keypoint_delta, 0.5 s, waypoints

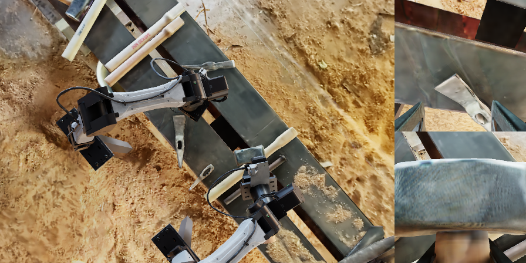R 163 1218 -13, -15 73 67, 98 0 22, 33. L -27 1263 175, -6 100 -8, 82 0 -57, 55. Camera 1362, 0 100 8, 100 0 0

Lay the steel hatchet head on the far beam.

R499500500530498509466498495 L470491433529498518494500443
